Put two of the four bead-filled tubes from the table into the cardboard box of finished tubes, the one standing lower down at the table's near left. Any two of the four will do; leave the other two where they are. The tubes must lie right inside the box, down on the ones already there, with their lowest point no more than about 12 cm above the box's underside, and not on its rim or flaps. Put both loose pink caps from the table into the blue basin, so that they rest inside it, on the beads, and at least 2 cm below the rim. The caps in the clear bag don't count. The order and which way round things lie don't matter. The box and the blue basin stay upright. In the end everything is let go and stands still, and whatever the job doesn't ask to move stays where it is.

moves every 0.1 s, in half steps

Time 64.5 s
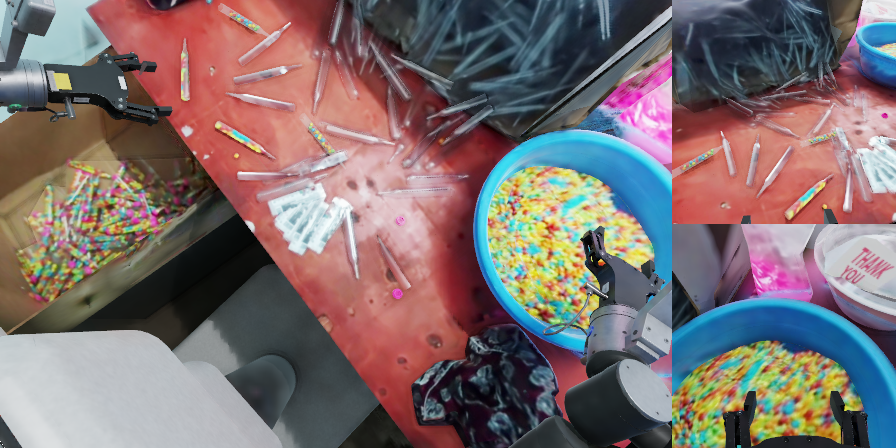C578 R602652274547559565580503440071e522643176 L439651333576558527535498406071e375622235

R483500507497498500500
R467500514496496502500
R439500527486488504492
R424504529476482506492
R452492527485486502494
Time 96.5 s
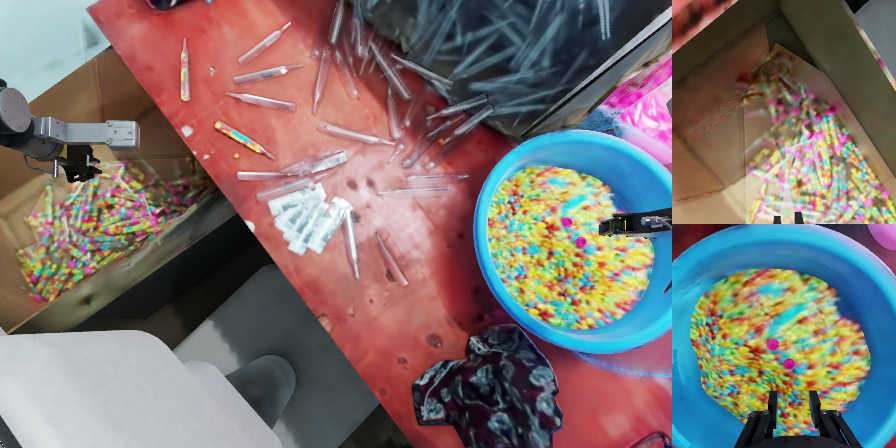C578 R599650280501599510600500492029e564560205 L387710322502600508506508401011e369568298

L440626469
L450630469496504505490
L460632476498504506490
L475632483
L481630486e554636484
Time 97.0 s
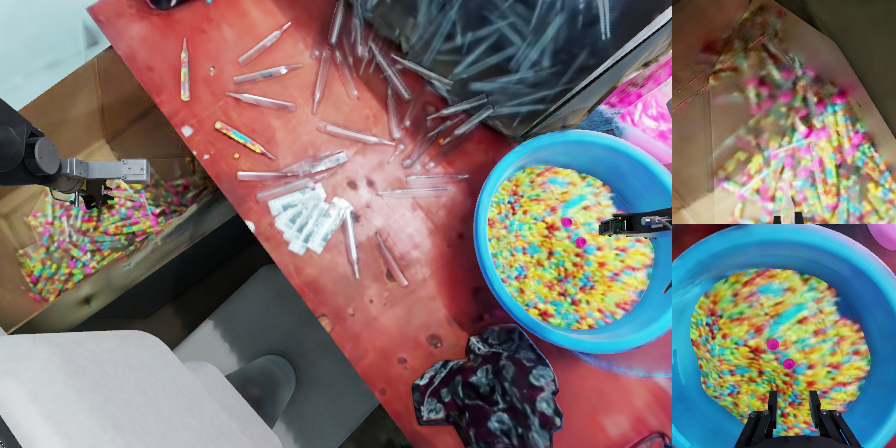C578 R599650280501599510600500492029e564560205 L379742318501600508506508400011e387595310

L485610490e534618464
L486592488
L488564492
L494544495
L493522499500500500519
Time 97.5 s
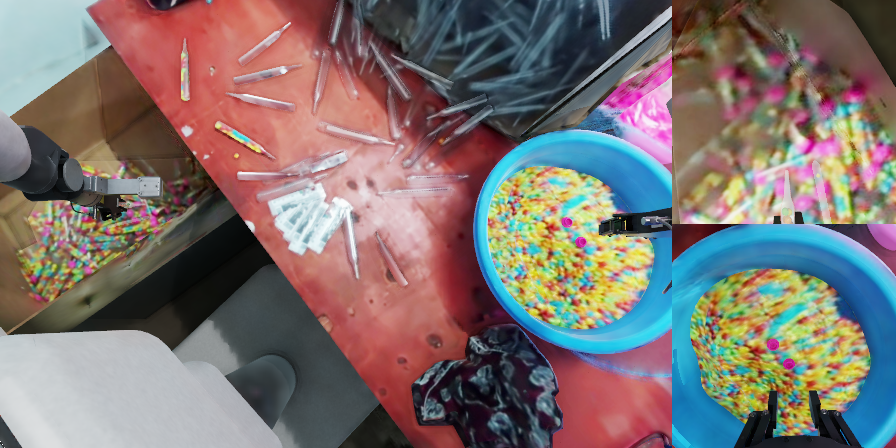C578 R599650280501599510600500492029e564560205 L378760316500600507505507400012e394615303

L497510500500500500519
L496502502500500500516
hold
hold
hold
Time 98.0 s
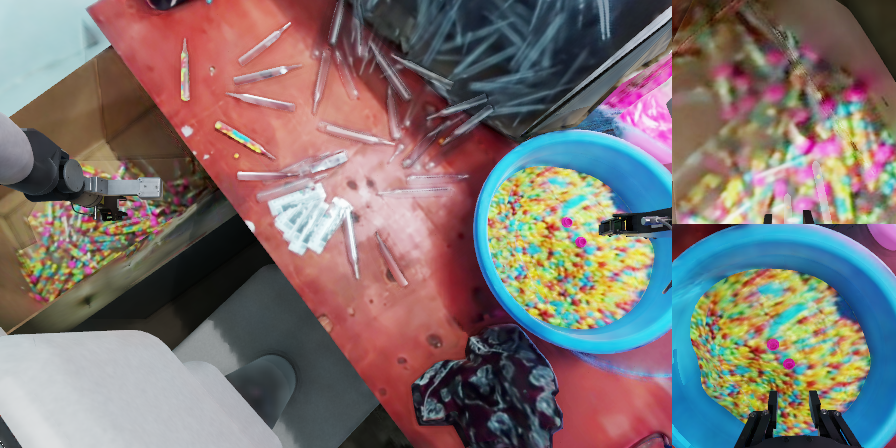C578 R599650280501599510600500492029e564560205 L377761316500600507505507400029e394615302

hold
L500480500
L500462500
L498426506
L499402504
L500384506
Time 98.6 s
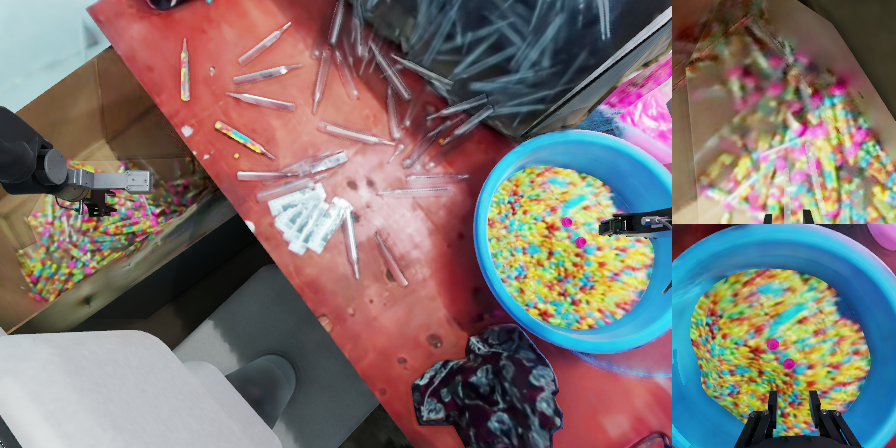C578 R599650280501599510600500492029e564560205 L377745316500600507504507400029e387600308

L505378504
L506380505
L506384505
L506404505
L505422507
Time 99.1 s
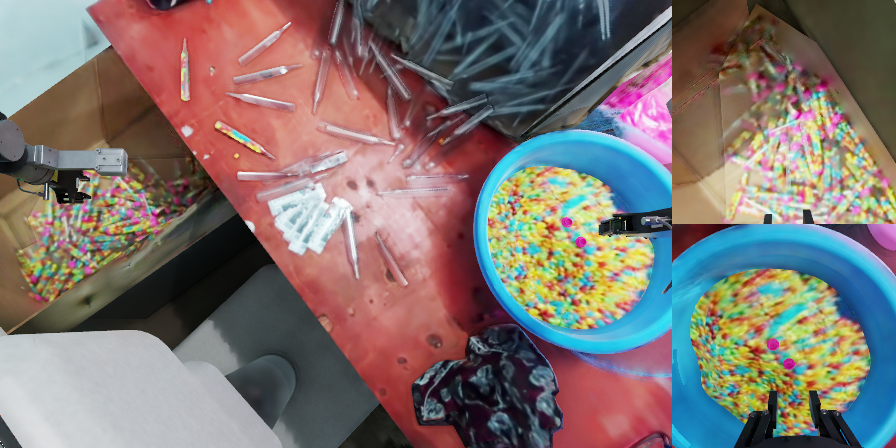C578 R599650280501599510600500492029e564560205 L377719316500600506505506400029e374573304

L505448504
L503464505
L503482503e503484500
L500494503e506492505
L497500495
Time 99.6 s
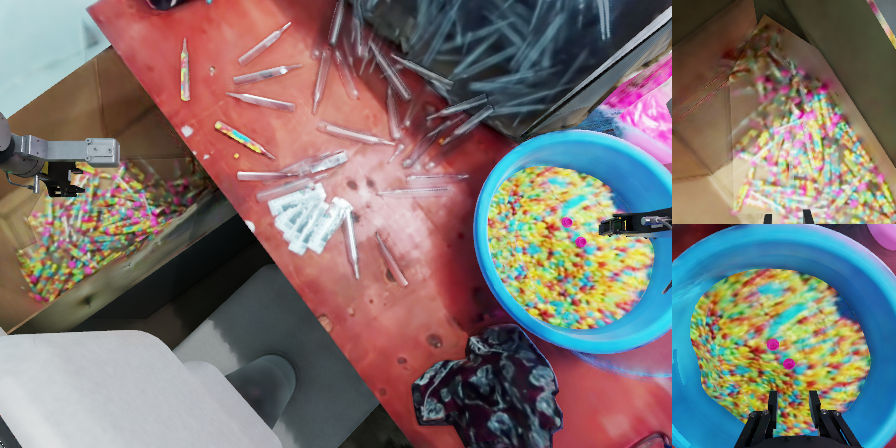C578 R599650280501599510600500492029e564560205 L377712317500600507505507400029e371567302

L498500496
hold
hold
hold
hold
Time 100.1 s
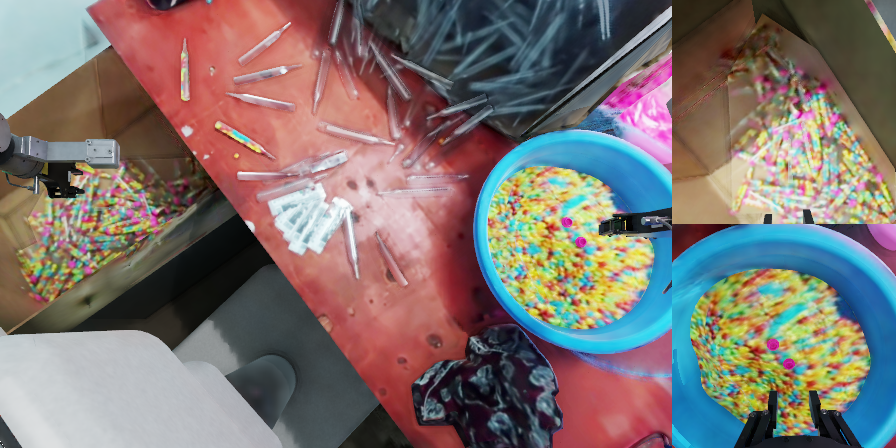C578 R599650280501599510600500492029e564560205 L377713316500600507505507400029e371567302

hold
hold
hold
hold
hold
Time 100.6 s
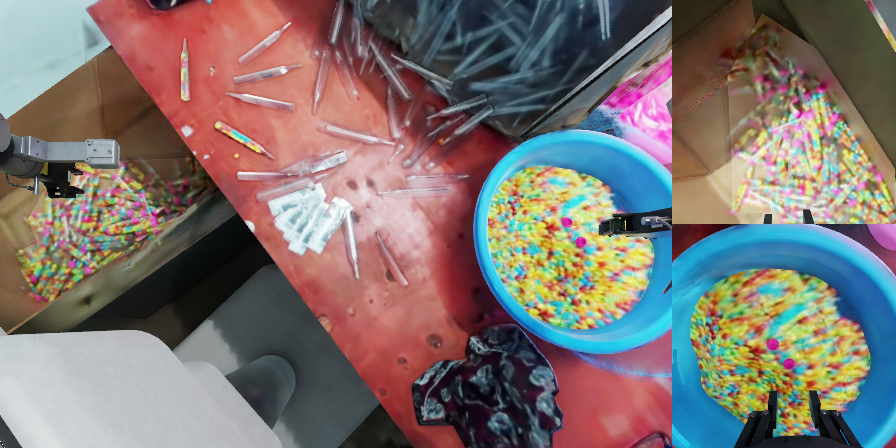C578 R599650280501599510600500492029e564560205 L377712316500600507505507400029e371567302

hold
hold
hold
hold
hold
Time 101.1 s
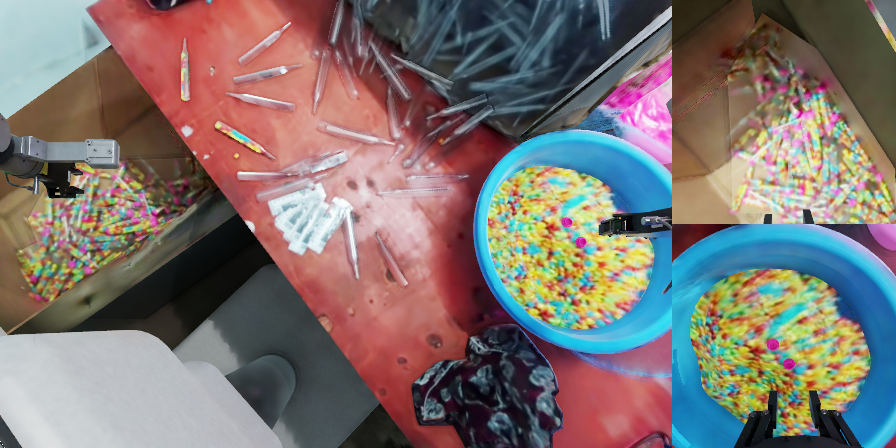C578 R599650280501599510600500492029e564560205 L377712316500600507505507400029e371567302

done
